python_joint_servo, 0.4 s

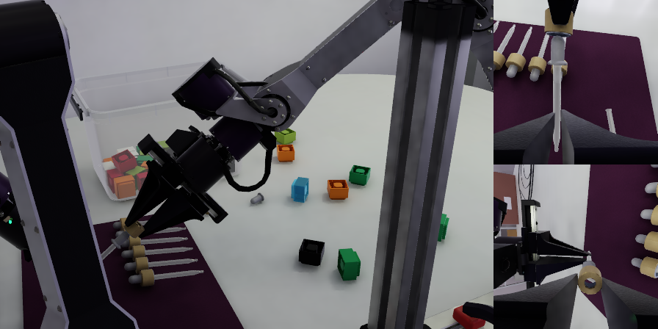R joints 51 121 77 2 -28 64, 274 175 104, 5 81 -59, 0 -59 -81, 20. L joints 13 106 59 -54 34 108, 280 253 60, -3 -58 -81, -100 4 1, 5. Camera -355 355 518, 79 -42 -46, -47 -88 0
right.servo_j([0.885, 2.112, 1.343, 0.040, -0.491, 1.123])
right.gripper.move(0.020)
left.servo_j([0.233, 1.845, 1.036, -0.944, 0.597, 1.886])
left.gripper.move(0.005)

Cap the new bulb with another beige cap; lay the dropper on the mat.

right.servo_j([0.901, 2.147, 1.374, 0.048, -0.474, 1.132])
right.gripper.move(0.000)
left.gripper.move(0.000)
